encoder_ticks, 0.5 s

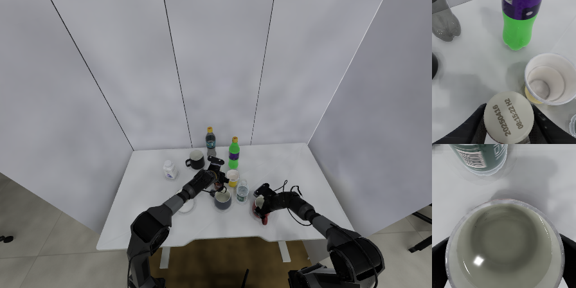R joints 17 83 -45 16 36 -34, 285 -193 63, 30 25 -92, 62 -79 -1, 90. L joints -39 109 -89 16 35 -21, 430 13 133, 58 -27 -77, -44 -90 -1, 36. Camera -77 25 891, 69 -1 -72, -4 -100 -3
2236,2988,1540,2226,2457,1657,90,1608,3293,1031,2228,2451,1810,36

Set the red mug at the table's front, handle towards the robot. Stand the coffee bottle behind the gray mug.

2236,2985,1537,2224,2464,1660,100,1607,3287,1036,2229,2452,1809,75
